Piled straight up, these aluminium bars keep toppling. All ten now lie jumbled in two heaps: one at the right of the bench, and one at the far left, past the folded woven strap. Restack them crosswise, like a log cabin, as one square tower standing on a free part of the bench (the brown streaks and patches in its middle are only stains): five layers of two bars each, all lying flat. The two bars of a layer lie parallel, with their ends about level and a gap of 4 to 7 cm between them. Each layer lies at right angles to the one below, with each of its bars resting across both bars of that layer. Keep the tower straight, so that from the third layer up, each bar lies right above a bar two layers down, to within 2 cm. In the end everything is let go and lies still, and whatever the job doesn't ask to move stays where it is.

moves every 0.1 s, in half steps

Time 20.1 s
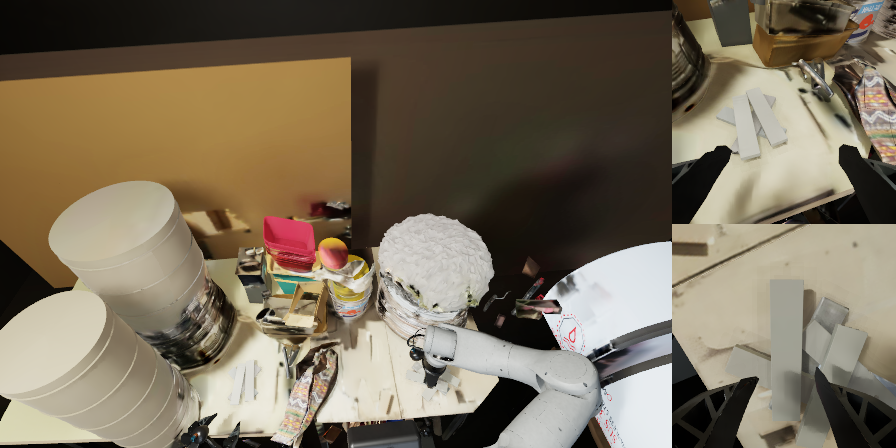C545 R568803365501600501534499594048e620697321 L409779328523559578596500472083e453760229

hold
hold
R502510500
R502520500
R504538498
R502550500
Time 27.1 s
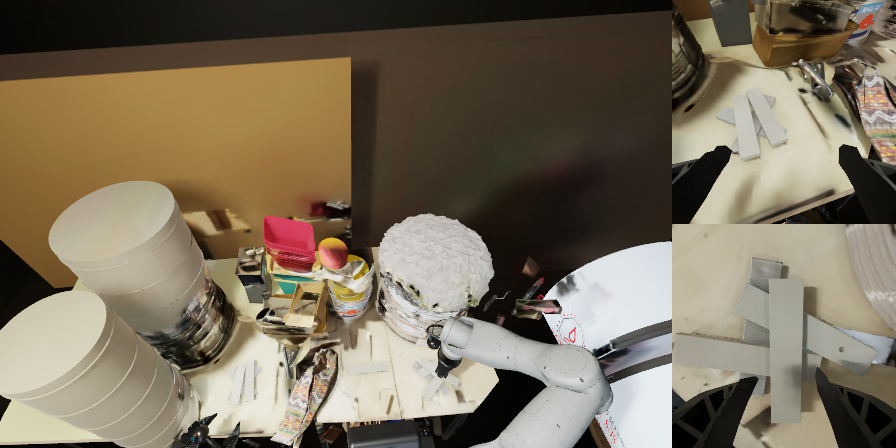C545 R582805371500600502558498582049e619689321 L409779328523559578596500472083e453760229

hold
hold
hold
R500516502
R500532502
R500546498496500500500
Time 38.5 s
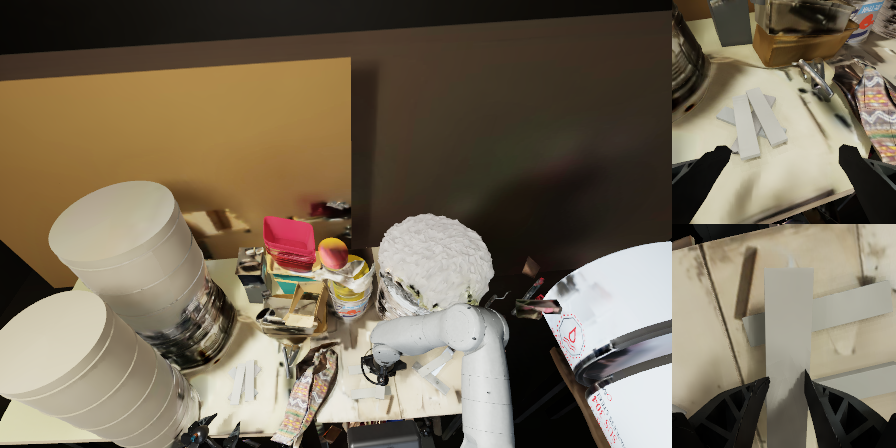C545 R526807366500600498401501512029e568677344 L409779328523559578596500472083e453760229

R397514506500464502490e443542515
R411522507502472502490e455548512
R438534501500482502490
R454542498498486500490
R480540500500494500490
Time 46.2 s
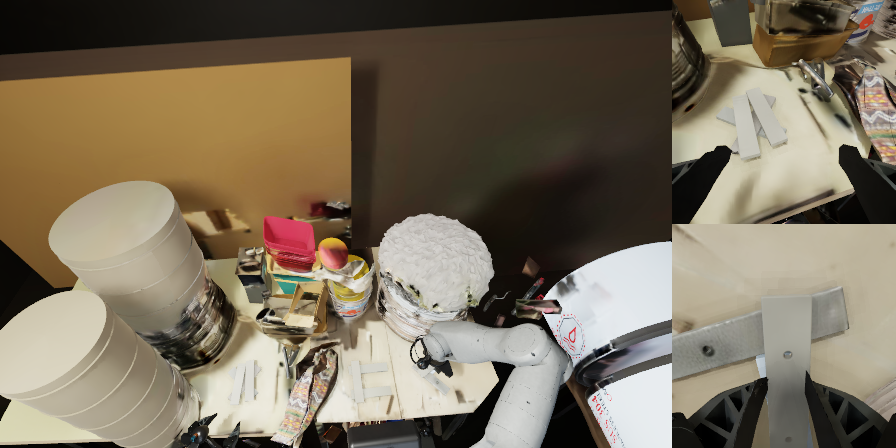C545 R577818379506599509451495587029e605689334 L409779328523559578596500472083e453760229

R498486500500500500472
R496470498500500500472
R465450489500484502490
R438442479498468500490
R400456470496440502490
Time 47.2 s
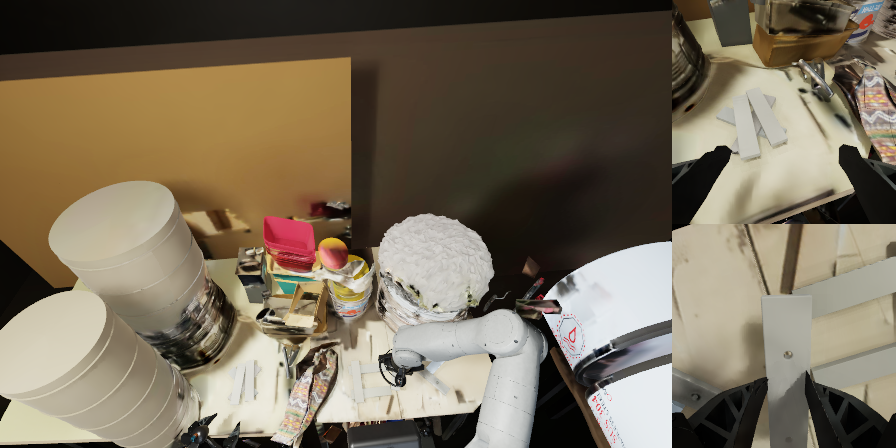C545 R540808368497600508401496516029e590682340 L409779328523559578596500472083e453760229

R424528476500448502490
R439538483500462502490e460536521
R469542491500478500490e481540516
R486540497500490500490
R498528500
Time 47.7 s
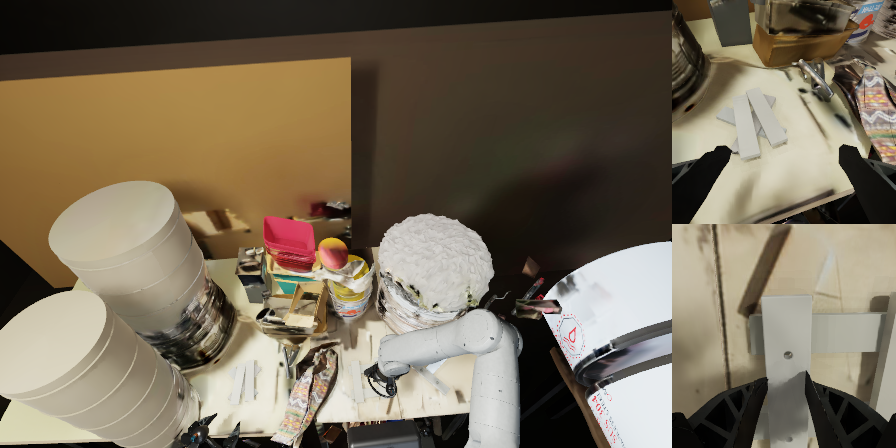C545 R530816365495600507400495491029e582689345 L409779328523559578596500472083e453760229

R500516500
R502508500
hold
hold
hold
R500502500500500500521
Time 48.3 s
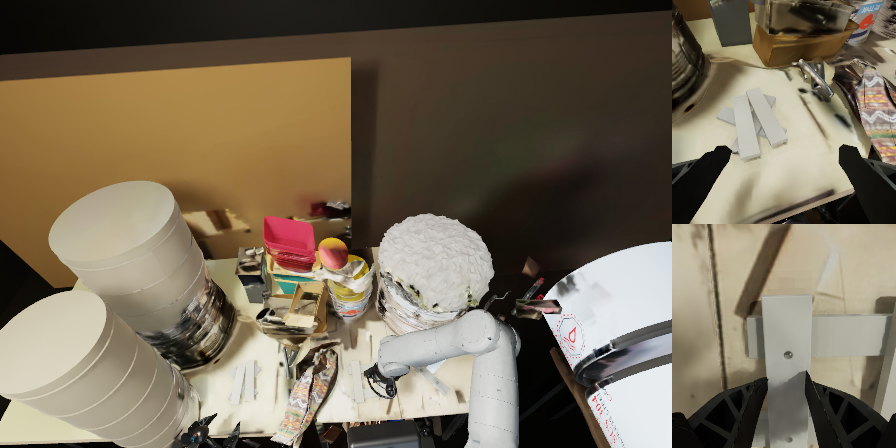C545 R530818365494600507401495491030e581690345 L409779328523559578596500472083e453760229

R500502500500500500521
R502500500500500500517
hold
hold
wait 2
R500486500
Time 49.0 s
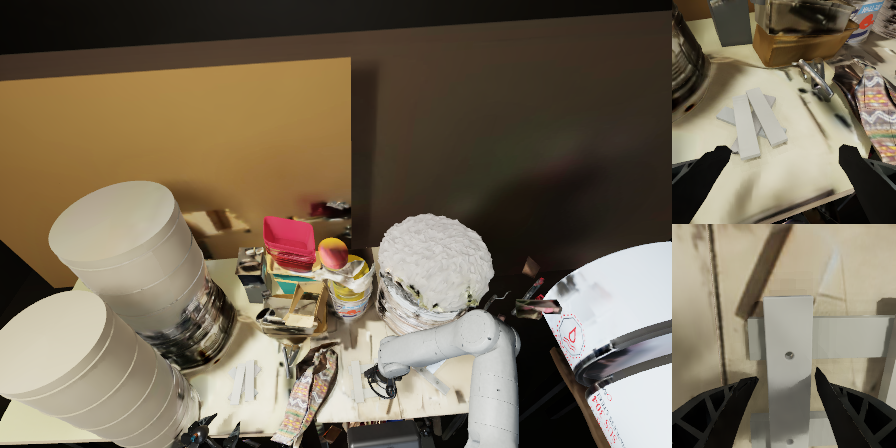C545 R530818365494600507401495491048e582689345 L409779328523559578596500472083e453760229

R500472498
R528454504500510500500
R553442510500520498500
R596458526502544496500
R622480532504564496500
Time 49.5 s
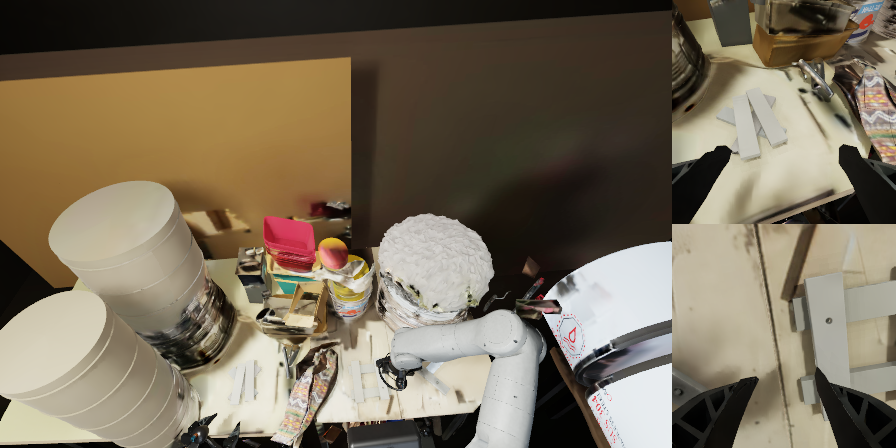C545 R540808368497600509400496508048e591683340 L409779328523559578596500472083e453760229

R638498535504576496500e598520454
R634504535506578496500e592530451
R618506534506570498500
R606504531506556500500
R588504525504538498500
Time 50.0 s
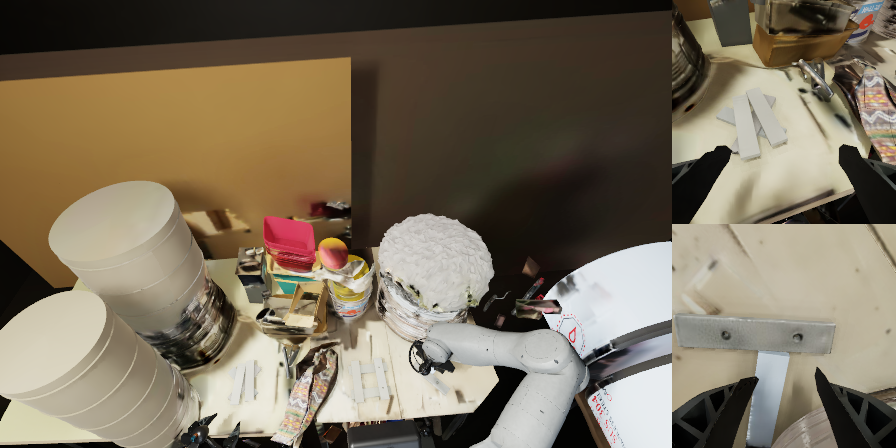C545 R574809377506599513425496566048e611687329 L409779328523559578596500472083e453760229

R573502520502524498500
R545500514502510500500e524512482
R531502509e519512484
R512502503
R504500502
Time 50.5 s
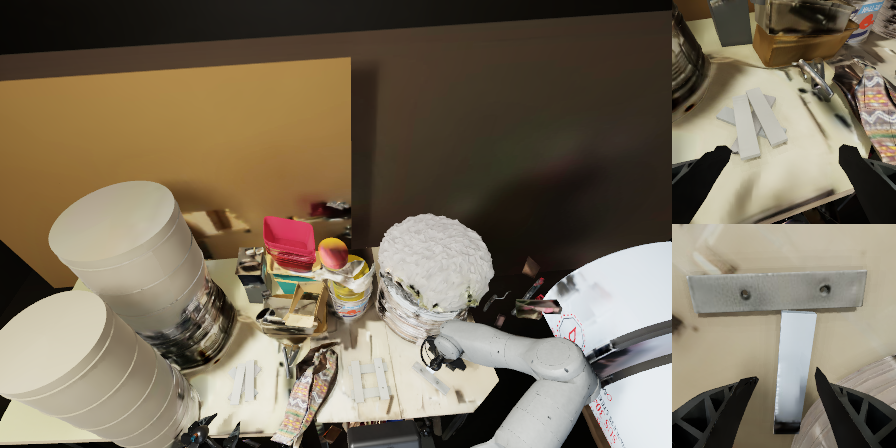C545 R583809379507599514430495572048e615690325 L409779328523559578596500472083e453760229

hold
hold
R496508502500502500500
R490516503500504500500
R484530505500508500500
R483542507500512502500
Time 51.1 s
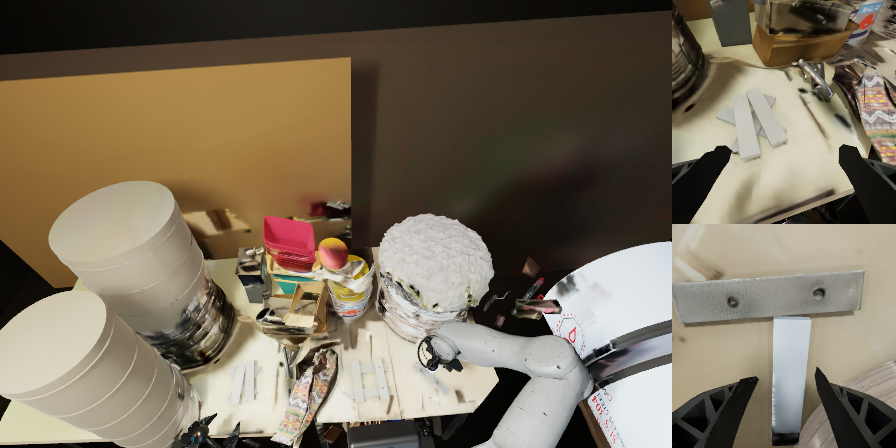C545 R582813380508599514434495575048e613692328 L409779328523559578596500472083e453760229

R490542505500508500500
R498536504
R500522504
R500514502
R498506502
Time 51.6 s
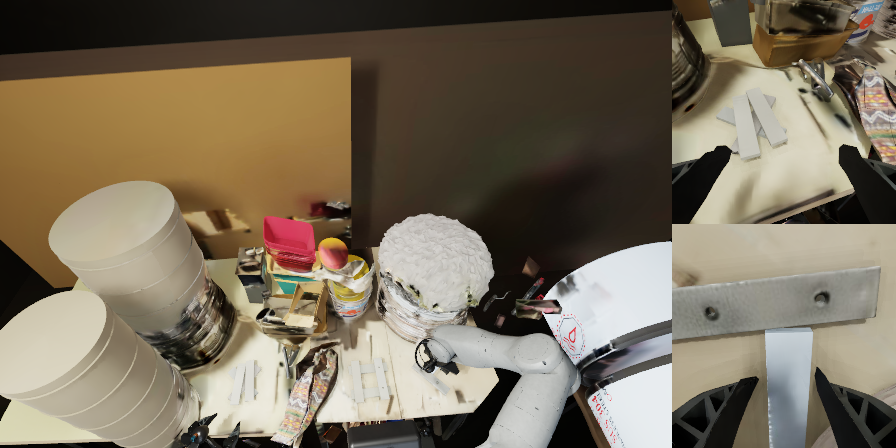C545 R581820381508599513436495576048e610696331 L409779328523559578596500472083e453760229

R496502502
hold
hold
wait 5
R500500500500500502460
R500500500500500502460
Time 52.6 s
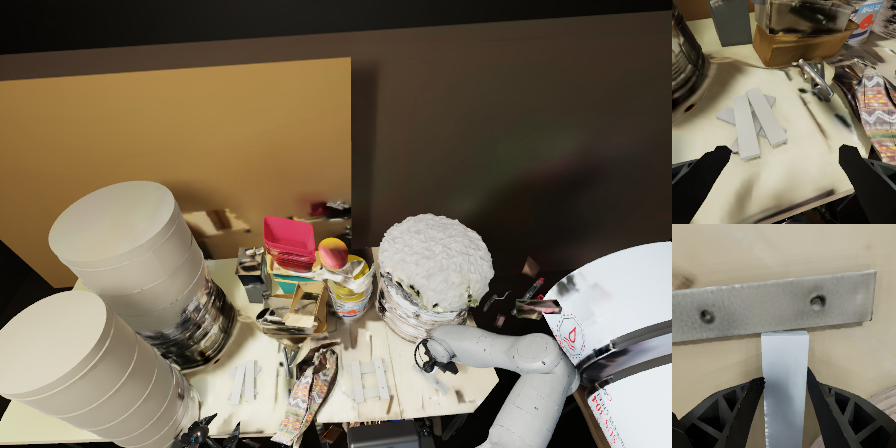C545 R581820381508599514435495576035e610696331 L409779328523559578596500472083e453760229

R502500500500500500466
R502500500500500500473
R502500500500500500473
R502500500500500500473
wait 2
R502488498
R500476496
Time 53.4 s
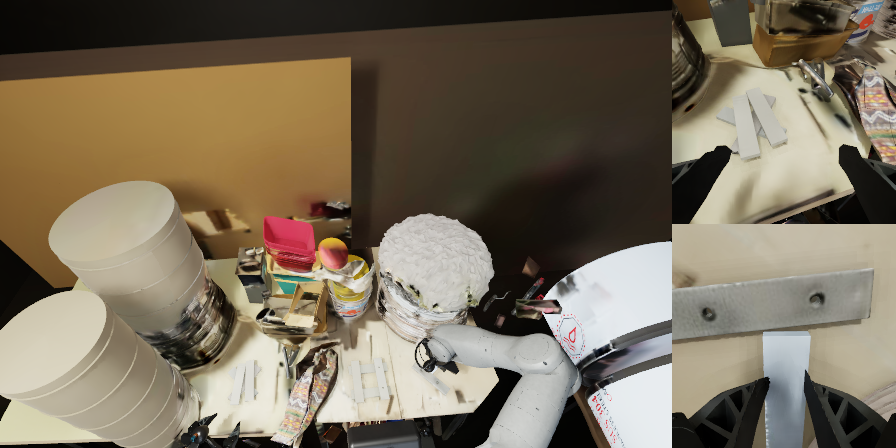C545 R581819381507599514435494576029e610696331 L409779328523559578596500472083e453760229

R475454492500506500490
R453440490500510500490
R406448492500518500490
R376464494500528500490
R356480492498534502490e438528549
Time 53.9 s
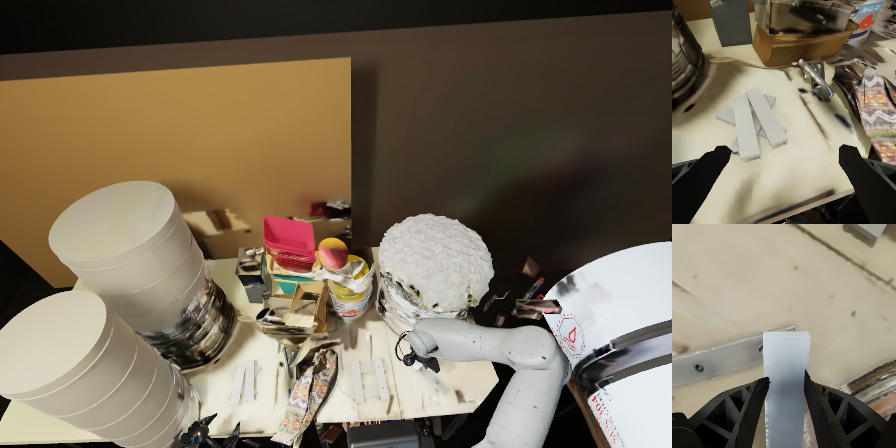C545 R562808380511599512451495587029e604693335 L409779328523559578596500472083e453760229

R360488491498538500490e430544548
R358494492500540502490
R358494492500540502490
R368496495500534500490
R372496498500528500490
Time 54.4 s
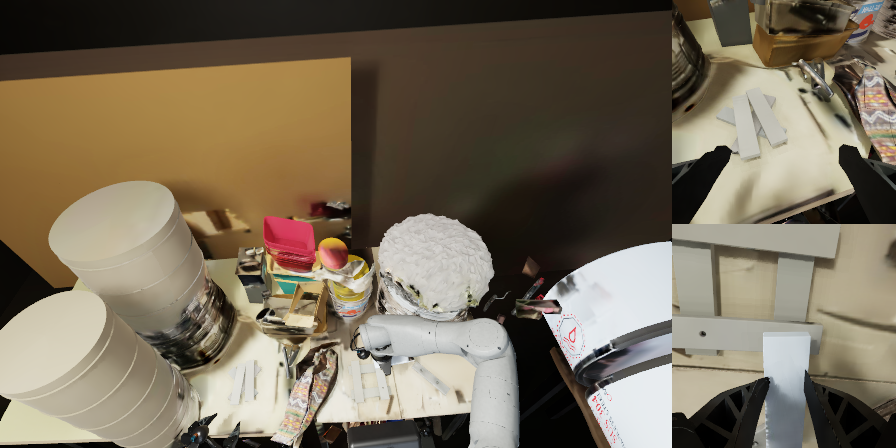C545 R528806378515599507485495599029e583702345 L409779328523559578596500472083e453760229

R390504497500518500490
R406510500500508498490
R439526505
R457536505
R484540499
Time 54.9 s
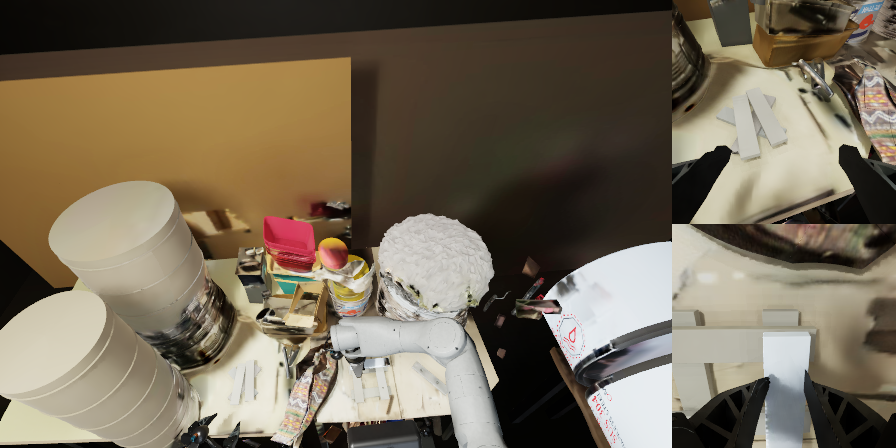C545 R510810378515599506491496599029e563705348 L409779328523559578596500472083e453760229

R494536498e476504498
R504524500e480490500
R506512502
R504504504
hold
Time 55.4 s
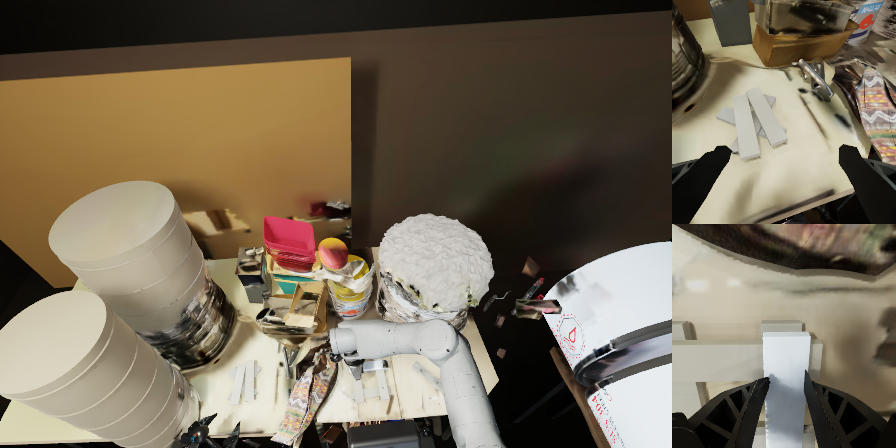C545 R509815378515599506491496599029e559705348 L409779328523559578596500472083e453760229

R502504498
R502504498
R502502498
R502502496
R502502496
R502502496
R502502496
R502502496
R502502496
R502502496
R502500498500500500521
R500500500500500500521
R498486500500500500518
R494472502e490464499
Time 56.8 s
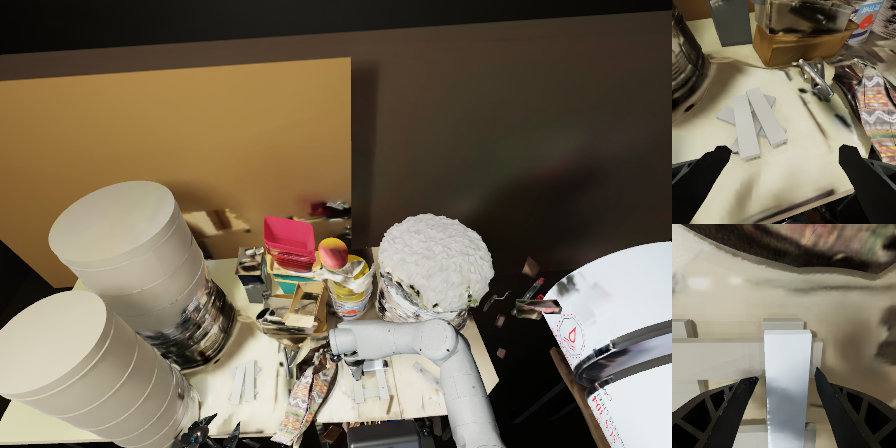C545 R509814377516599505491496600048e561704348 L409779328523559578596500472083e453760229

R516454497502506502500e520446502
R544440500504512502500
R591458491503530508500
R613480487505544512500
R634498481503554512500e637482471
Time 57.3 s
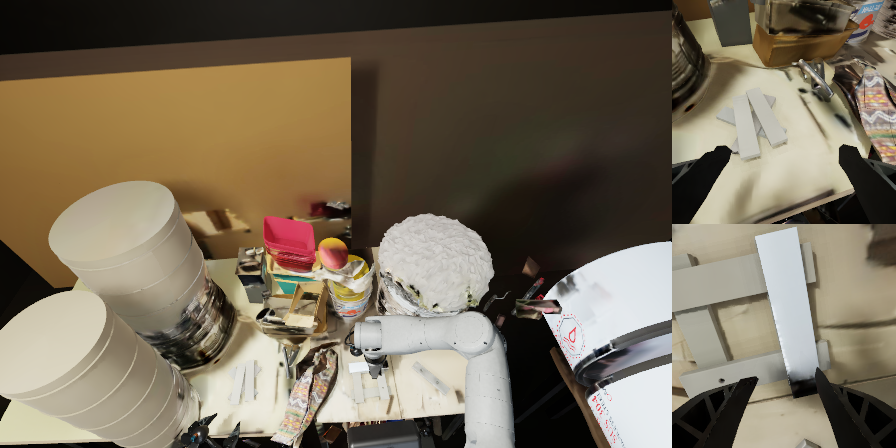C545 R528806375511599505517493598048e580695345 L409779328523559578596500472083e453760229

R632504483503558512500
R636506485501560512500
R630508482501560512500
R613506487501548510500
R601506486499538510500e569486441
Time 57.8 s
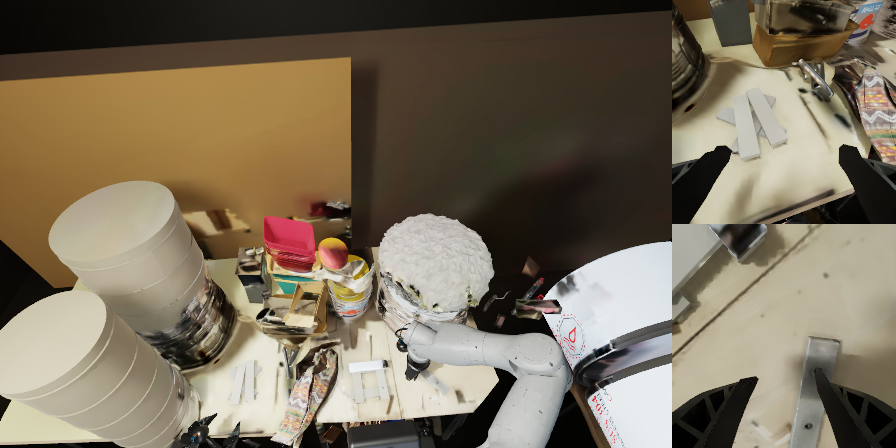C545 R561809371503600502562496579048e610697331 L409779328523559578596500472083e453760229

R581504491500526506500e544478457
R571500496502516502500
R542498499502508502500
R526498500
R510498503e494480504
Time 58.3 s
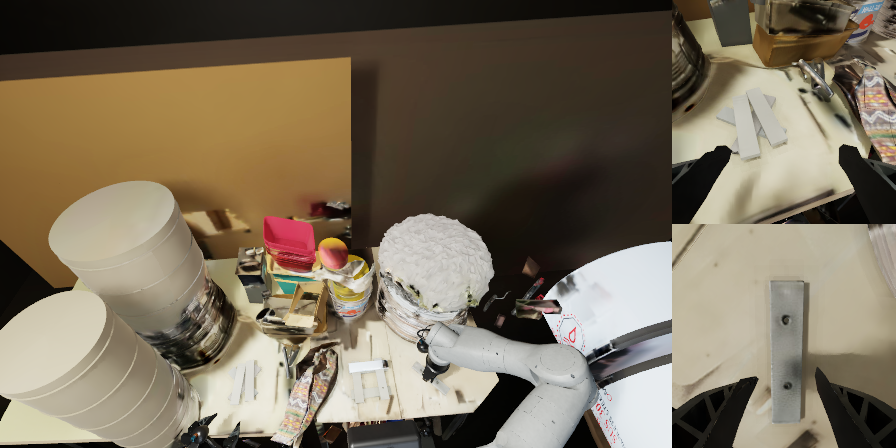C545 R574809369501600502570498572048e617694324 L409779328523559578596500472083e453760229

R504498504e491480507
R502496506
R498496504
R498498504
R498498506
R500498506
R500498504
R500498504
R500498506
R500498506
R500496506
R500498506
R500498506
R500498504
R500498504
R500498504
R500498504
R500498504
R500498504
R500498504
R500498504
hold
R500508502
R500518502
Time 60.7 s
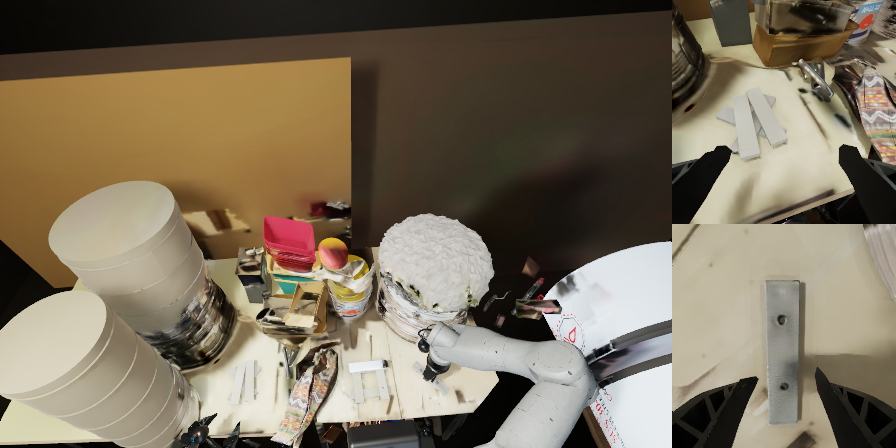C545 R574810369501600502570498572048e616693325 L409779328523559578596500472083e453760229

R500536498498500498500
R500546498498500496500e467506533
R500544498e467502531
R506536496
R506526496
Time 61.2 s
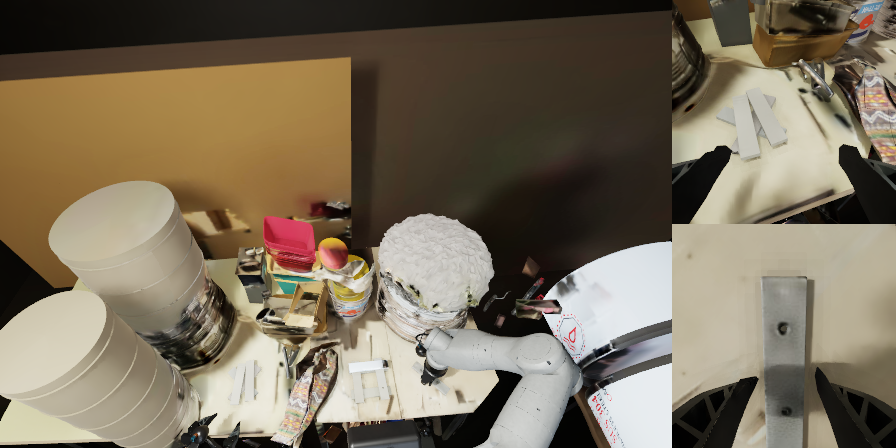C545 R574819369502600502570497572048e611694330 L409779328523559578596500472083e453760229

R502516496
R502508500
R500504500e489494507
R500504500e491494507
R500504500
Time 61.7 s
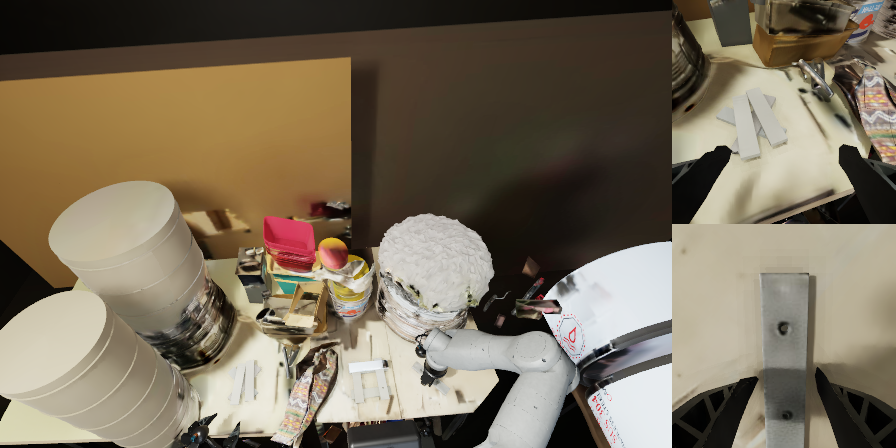C545 R574820369503600502570497572049e609694332 L409779328523559578596500472083e453760229

R500504500
R500504500
R500504500
R500504500
R500502500500500500460
R500498500500500500460
R504498498500500498465
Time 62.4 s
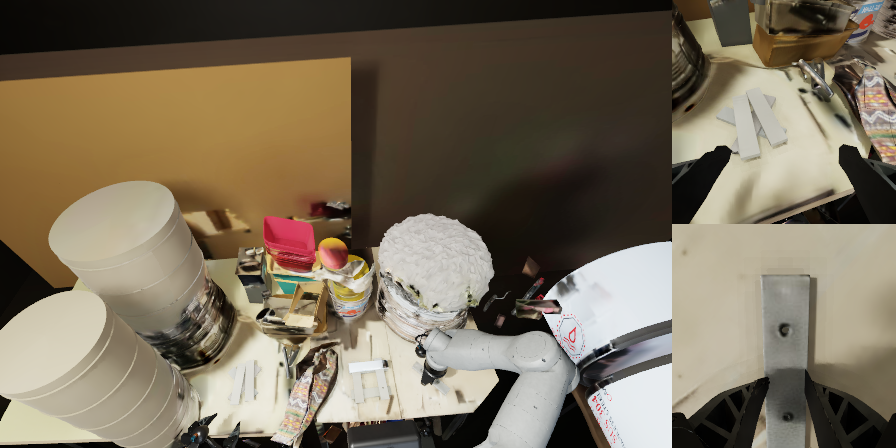C545 R574820369503600502570497571029e609694331 L409779328523559578596500472083e453760229

R502500498500500498472
R500488496500500500472
R500476498500500500472
R482448497500494500490e498460494
R465428491500488500490e492444495
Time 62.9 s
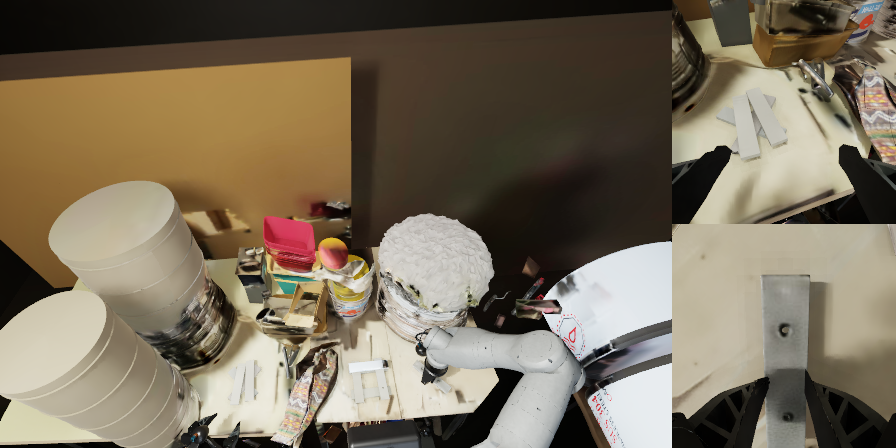C545 R572813369503600502568496573029e609690331 L409779328523559578596500472083e453760229

R421434484498468502490
R390450475498452502490
R368472471498442502490
R364484469496436502490
R370496467496438502490
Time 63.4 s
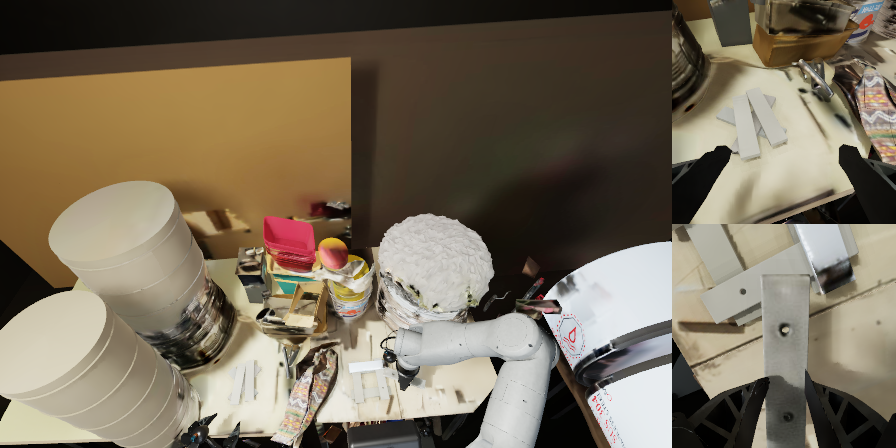C545 R544804363502600501529499596029e594682338 L409779328523559578596500472083e453760229

R378500470498444504490
R394508473498456502490e405494530
R405514478498464502490e408500525
R435528485498472500490
R455540490500480500490
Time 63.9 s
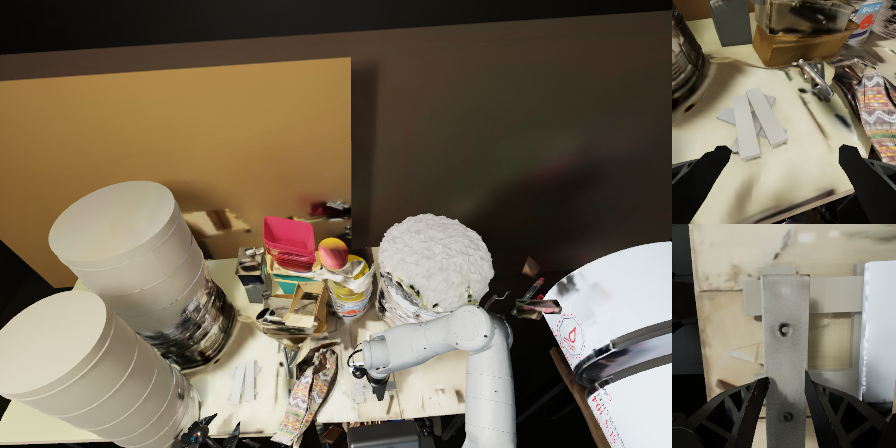C545 R522808357500600500495500600029e574682345 L409779328523559578596500472083e453760229

R478540494500490500490
R492534497
R500524502
R500516498
R500508500
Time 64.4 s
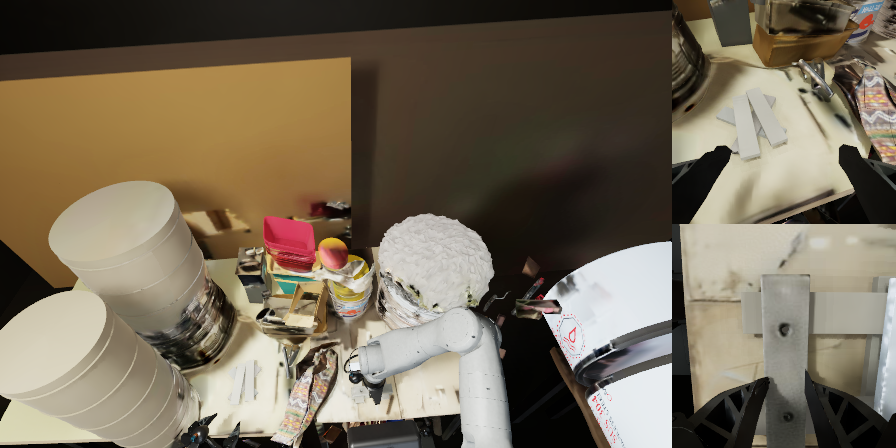C545 R520814357500600500492500600029e570687346 L409779328523559578596500472083e453760229

R500504500
hold
hold
hold
R500502500500500500522 L500504504500504506461
R500502500500500500522 L497506508499508512461
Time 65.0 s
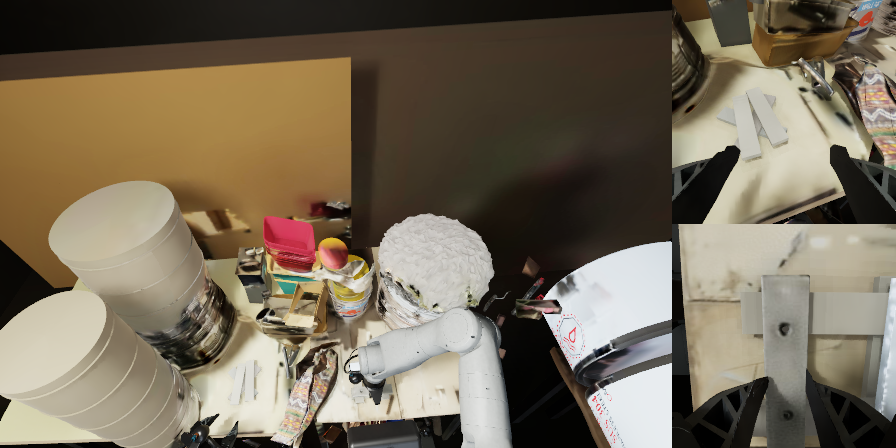C545 R520814357500600500492500600039e571687346 L408780328522559577595503470060e452759229

R500486500500500500519 L497512518498520526474e456472476
R500472500 L494518522495528538492e438460469
R526448502 L497526518490540547500
R550432504 L496524522490546553500
R595444512 L494520524492548553500
